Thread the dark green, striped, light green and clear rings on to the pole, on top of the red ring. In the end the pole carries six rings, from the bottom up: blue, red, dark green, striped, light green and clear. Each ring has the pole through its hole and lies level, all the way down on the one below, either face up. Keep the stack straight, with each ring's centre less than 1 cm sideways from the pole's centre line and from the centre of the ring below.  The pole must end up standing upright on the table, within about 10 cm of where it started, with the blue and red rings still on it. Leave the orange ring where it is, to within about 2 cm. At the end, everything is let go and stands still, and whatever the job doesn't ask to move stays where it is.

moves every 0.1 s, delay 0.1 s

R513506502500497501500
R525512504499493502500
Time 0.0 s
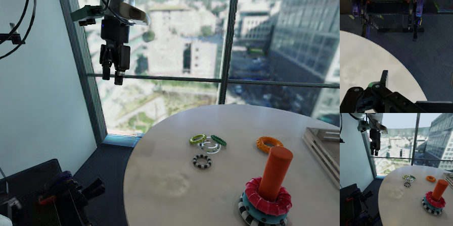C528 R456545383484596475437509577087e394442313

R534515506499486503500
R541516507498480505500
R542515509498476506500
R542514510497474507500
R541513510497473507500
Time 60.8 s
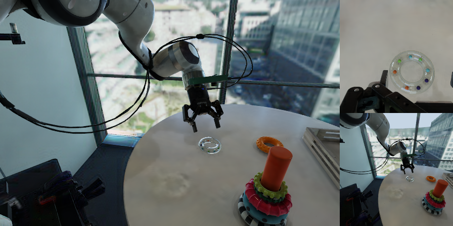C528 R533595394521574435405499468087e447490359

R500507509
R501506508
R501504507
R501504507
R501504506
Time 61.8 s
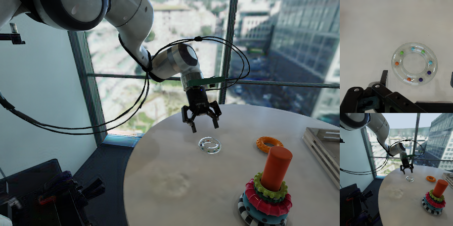C528 R533597397522574437406500466087e446492360

hold
hold
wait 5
R501508491
R503515484
R504516483
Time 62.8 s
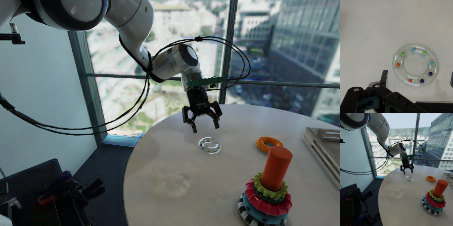C528 R534597396523574437406500467087e446492360

R503518482
R503517483
R502515485
R502511488
R502509490
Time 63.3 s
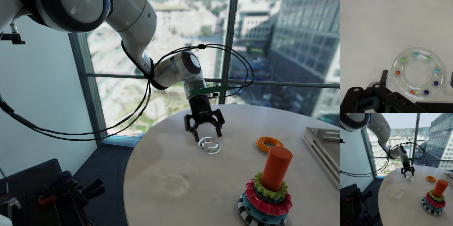C528 R535603391522574436405500468087e448493359

R502508491
R502508491
R502508490
R502507490
R502507490
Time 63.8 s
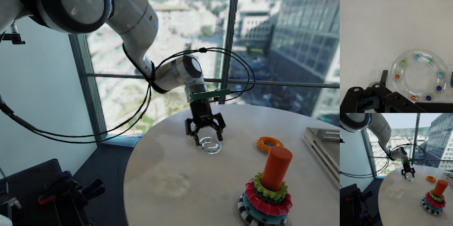C528 R536606389521574437405500468087e449494359

R502505492
R502503494
R501502496
R501501496
R501501496
R501501496
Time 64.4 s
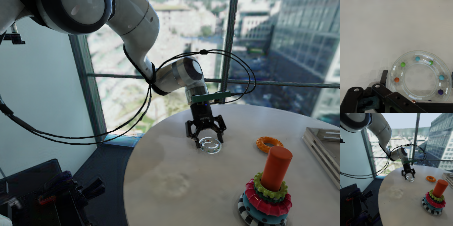C528 R536607387521574437405500468087e449494358

R501501497
R500500498
R499499499500500500460
R498498500500500500460
R498498501500500500460
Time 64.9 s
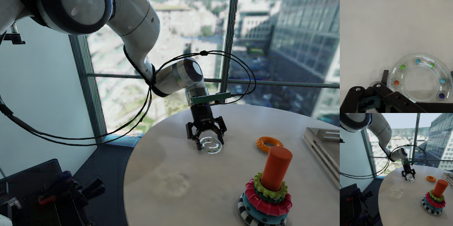C528 R537608386522574436406500467084e449494358

R498496501500500500460
R498495501500500500460
R498495501500500500460
R498495500
R498495500
R498495500
R498496500
R498496499
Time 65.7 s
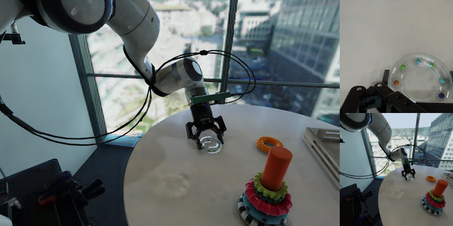C528 R537608387523574437406500467083e449494358

R498498499
R499499499
hold
hold
R500487499500501500490
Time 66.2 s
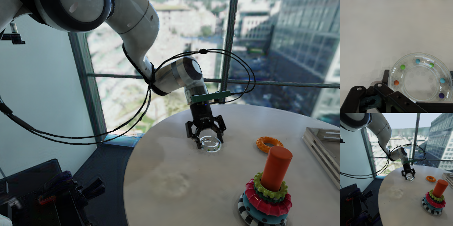C528 R536607387523574437406500467083e449492357

R500473498
R501460495500503500490
R500452491500505501490
R500451487500506502490
R499454484500506503490
R499458480500506504490
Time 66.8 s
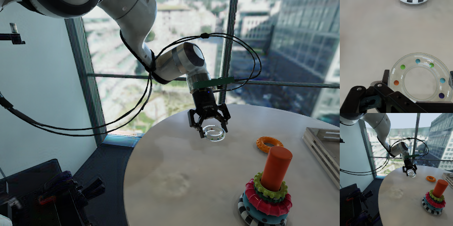C528 R538592385522573436404504471083e447486355

R499461478500505504490
R500463475500505505490
R501464473500505505490
R502466471500505505490
R503467469500505504490
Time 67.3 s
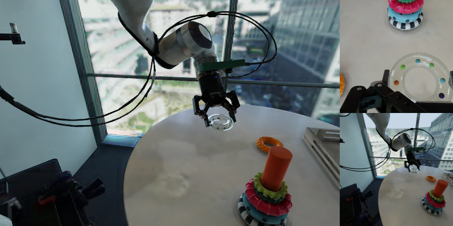C528 R540577377517573434402503479083e446478350

R504469467500505504490
R504471466501505504490
R504473465501505504490
R504474464501505504490
R504476463501505504490
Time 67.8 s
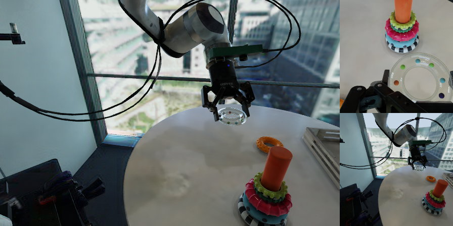C528 R544566364512573433401504486083e445473344

R504478462501505504490
R505480461501505504490
R506482461501505505490
R506484461501505505490
R507485461501505504490
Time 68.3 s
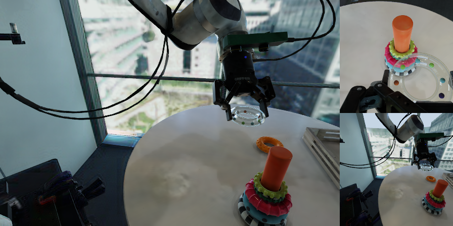C528 R547557349507573432400504494083e444469338

R507488461501504504490
R507490461502504504490
R504493473502503504490
R504496476502502504490
R504498479502501503490
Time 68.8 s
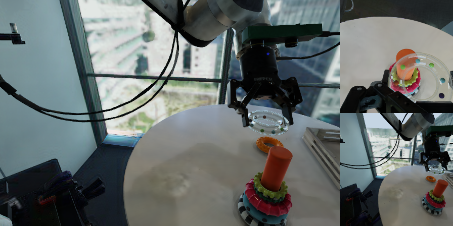C528 R551553334502573431400503501083e445467334

R504499480502500503490
R504500485502499503490
R505503488502499503490
R506505491503498502490
R506506492503498502490
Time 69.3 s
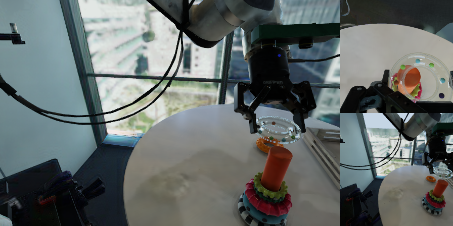C528 R552553326499572431400502504083e446467331

R506507492503498502490
R506506492502497502490
R506506493502497502490
R507506493502497502490
R506505495502497502490
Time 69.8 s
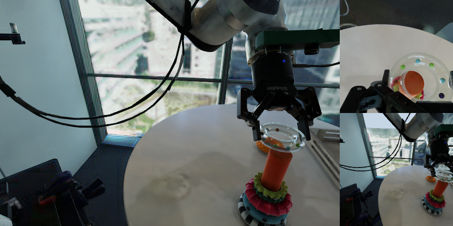C528 R552555323498573431400502504083e446467330

R506503497502497502490
R506502499502497502490
R506501500502497501490
R506501500502498501490
R505501500502498501490
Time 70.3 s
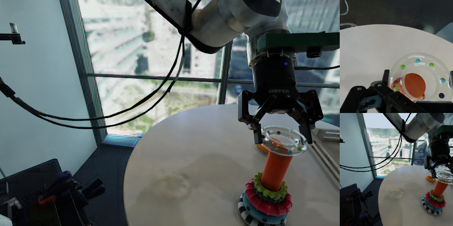C528 R553555322499573432400501503083e447467330

R504500500
R503501501
R502500502
R501500502
R501500502
